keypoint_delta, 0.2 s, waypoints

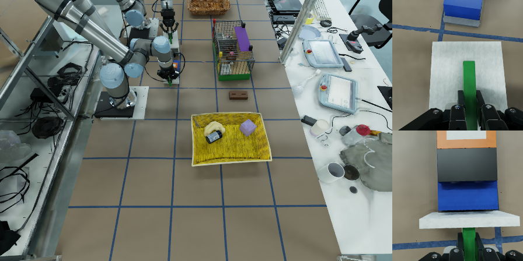R -161 925 891, 1 98 18, 100 0 -6, 15. L -177 883 1258, 5 88 -47, -99 -1 -12, 15. Camera 979, 0 87 50, 100 0 0

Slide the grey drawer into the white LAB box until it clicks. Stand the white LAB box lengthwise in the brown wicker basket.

R500500500514500499485500501 L528496472503501504474500496
